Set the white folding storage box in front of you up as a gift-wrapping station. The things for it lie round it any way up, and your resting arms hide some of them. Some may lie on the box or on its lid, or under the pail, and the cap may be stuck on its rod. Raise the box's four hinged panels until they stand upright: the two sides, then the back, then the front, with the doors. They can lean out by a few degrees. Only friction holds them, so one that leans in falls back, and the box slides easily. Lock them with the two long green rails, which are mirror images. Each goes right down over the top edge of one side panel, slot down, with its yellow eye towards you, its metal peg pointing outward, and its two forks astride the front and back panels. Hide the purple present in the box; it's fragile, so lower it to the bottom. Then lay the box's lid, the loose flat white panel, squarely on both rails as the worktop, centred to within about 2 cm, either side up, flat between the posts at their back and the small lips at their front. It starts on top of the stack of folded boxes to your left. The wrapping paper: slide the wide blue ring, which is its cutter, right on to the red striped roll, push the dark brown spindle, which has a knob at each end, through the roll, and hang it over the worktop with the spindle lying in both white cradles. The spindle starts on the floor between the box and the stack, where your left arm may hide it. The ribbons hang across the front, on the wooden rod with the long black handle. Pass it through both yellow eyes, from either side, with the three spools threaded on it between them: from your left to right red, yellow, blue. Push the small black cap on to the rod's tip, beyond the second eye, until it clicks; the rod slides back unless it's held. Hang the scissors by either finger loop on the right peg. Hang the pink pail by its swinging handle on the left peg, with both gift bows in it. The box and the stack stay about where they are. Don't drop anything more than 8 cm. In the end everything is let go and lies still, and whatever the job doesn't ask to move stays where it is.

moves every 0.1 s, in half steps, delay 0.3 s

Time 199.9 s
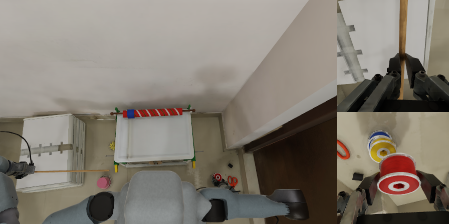C568 R594864265499588547402489519061e633716230 L299804270493600500505500400010e359710203

R443468496496494529490
R461474498497494520490
R462474502497496520490
R445468497496494529490
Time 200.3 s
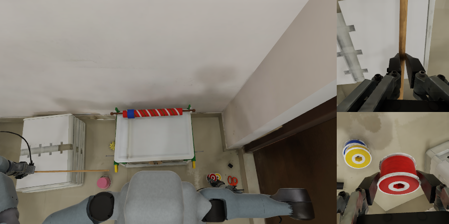C568 R582857264480587545406470516061e634708231 L299804270493600500505500400010e359710203

R461474500500496522490
R463476499499496520490
R449468496495494527490
R464476501497496520490
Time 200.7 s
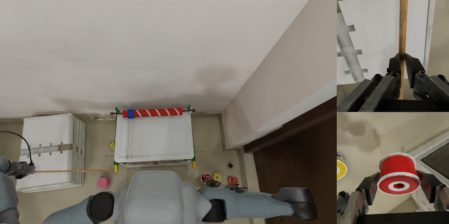C568 R569850263460582541414451513061e633704232 L299804270493600500505500400010e359710203

R465476503497496520490
R448468498495494527490
R462476502499496520490
R461478500498496522490
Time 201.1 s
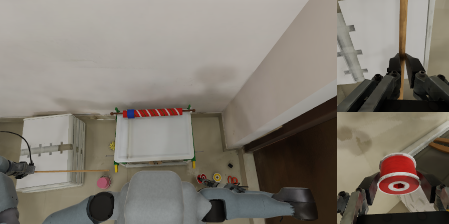C568 R560844262445575537423438512061e633704232 L299804270493600500505500400010e359710203

R447468496497496531490
R465478503497498520490
R471482502497496520490
R461472504497494531490
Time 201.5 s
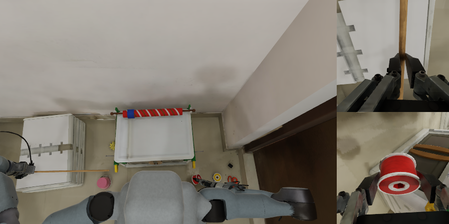C568 R550838261431564533435425511061e634705231 L299804270493600500505500400010e359710203

R462474506496494536490
R473478508496494534490
R483482511496494534490
R488484513496494534490
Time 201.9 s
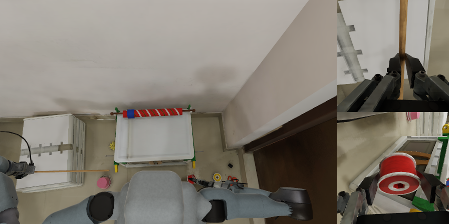C568 R541832261418549528452413511061e634711231 L299804270493600500505500400010e359710203

R490488514496494534490
R492486514496494534490e485572484
R492488514495494532490e483572483
R495488515493494533490
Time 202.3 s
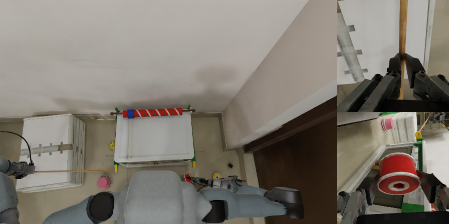C568 R536827262406526522476404513061e632723230 L299804270493600500505500400010e359710203

R499496509496496519490
R505506509
R505502502
hold
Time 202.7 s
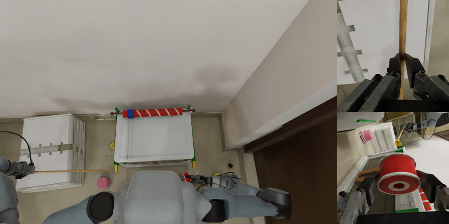C568 R533823264401504516499401517061e629736229 L299804270493600500505500400010e359710203

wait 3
L513502501
L524502502501498502491
L533502502
L536502504
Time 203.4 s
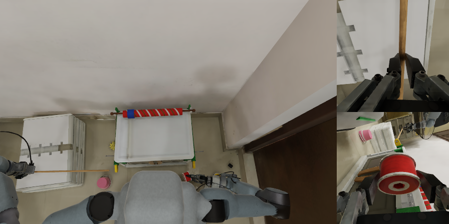C568 R534824265401504516499401517061e629738229 L299804270493600500505500400010e359710202

L531502503
L526502501501502502491
L522504500
L522504502
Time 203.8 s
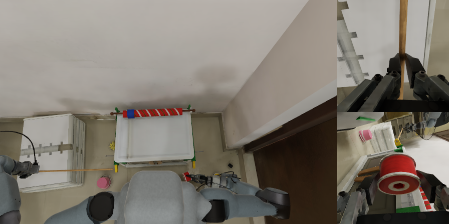C568 R534824265401504516499401517061e629738229 L305804271492600500506501400010e360710200

L520504501
L519504499
L519506499
L519506499
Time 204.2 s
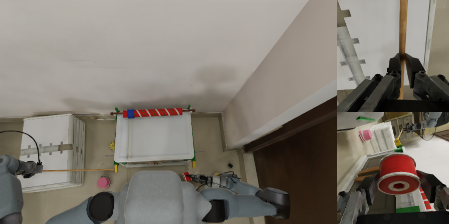C568 R534824265401504516499401517061e629738229 L308804272491600501505501400010e361710198

L515504499
L515504499
L515504499
L512504498
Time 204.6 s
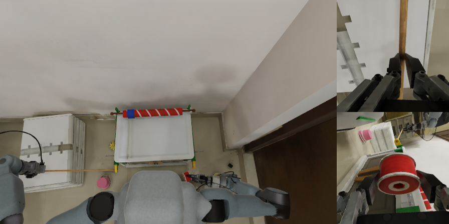C568 R534824265401504516499401517061e629738229 L312805272491600501505501400010e362710196

L508502499
L504502499
hold
hold
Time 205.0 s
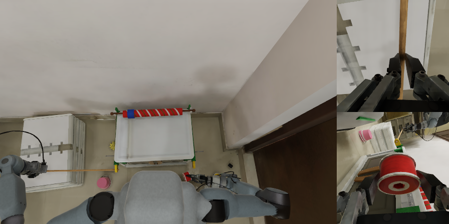C568 R534824265401504516499401517061e629737229 L314806272491600501505501400010e362710195

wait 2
R496502519492512497490 L529512498506500498491
R491502538485524493490 L556522496514500497491
R489500517487516494490 L545518496510502498491
R488496513490512497490 L549516499510502498491
R490500525487518494490 L562520505516502496491
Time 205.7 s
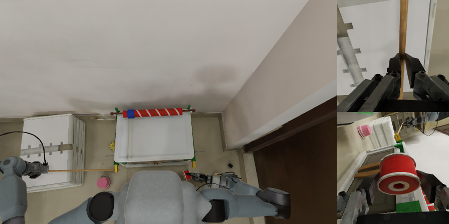C568 R534824269403506523498402520061e629736229 L317807271492600504506504400010e363710193

R488500524487518494490 L565524497513502495491
R486498520485518495490 L567522502514502497491
R486498525485520495490 L571520507518502496491e536522454
R487496522488516496490 L570520504515504494491e535522457
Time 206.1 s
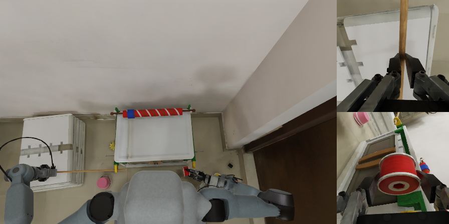C568 R532824274407513534498404529061e630732228 L328811270493599513506513401010e369711184

R490496508493508498490 L569518508516504496491
R496498500 L574518508516502496491
R499502496 L570518504515502494491
R499504496 L569514508516504496491
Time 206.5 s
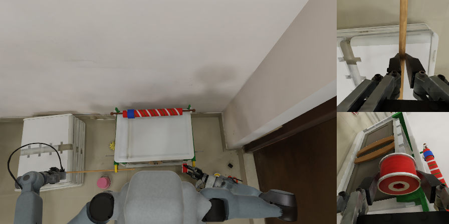C568 R530824279412519544499407538061e631729227 L339815270495597522505522403010e375714176

R499504496 L572514509516504496491
L571514507516502496491
L569512508516502496491
L576512508516504496491
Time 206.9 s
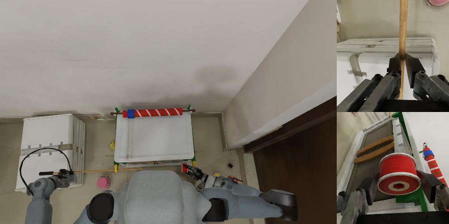C568 R530824279413520545499408538061e631729227 L351819271497594533504533406010e382716168

L572510509515504494491
L571510507515502494491
L574508508516502496491
L571508507515502494491
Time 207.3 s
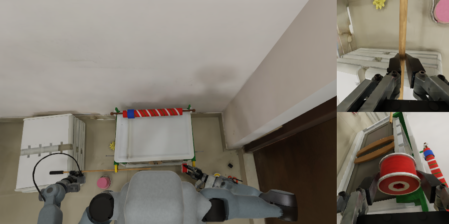C568 R530824279413520545499408539061e631729227 L367822273500590544503544410010e391718161

L572506509516504496491
L574506508516502496491
L573506507515502494491
L569504506516502496491
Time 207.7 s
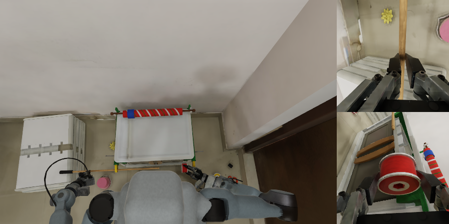C568 R530824279413520545499408539061e631729227 L380824274503584554503554416010e400720156

L566502505514502497491
L563502504511502496491
L545500506509502496491
L536500506507500497491
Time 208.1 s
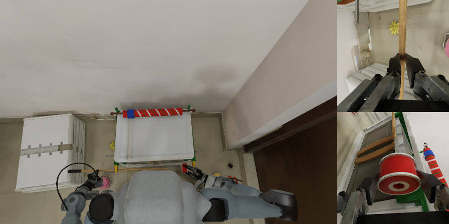C568 R530824279413520545499408539061e631729227 L393825275505578563502563422010e408722152

L529500504507500497491
L527500505506502498491e492486501
L522500502504502499491e482484504
L519500499504502499491
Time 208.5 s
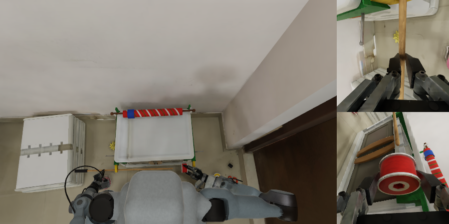C568 R530824279413520545499408539061e631729227 L401825275506574567502567426010e413722150

L519500499
L517500500504500499491
L518500502e490490502
L511500502e482488504
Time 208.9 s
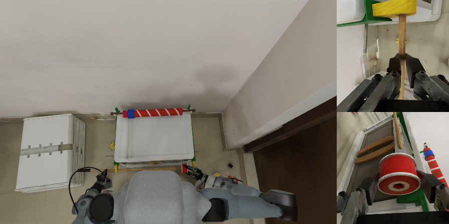C568 R530824279413520545499408539061e631729227 L405826275508572569502569428010e413720150

L509500501
L504500500
hold
hold
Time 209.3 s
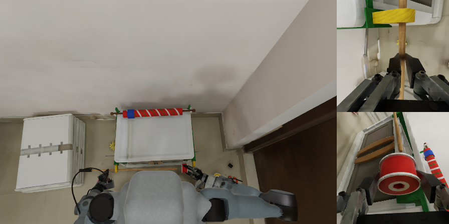C568 R530824279413520545499408539061e631729227 L407826276508571570502571429010e412719151

hold
R489492498499500498490
R476484494500502496490
R472478494
R471482492499502498490
R477490496
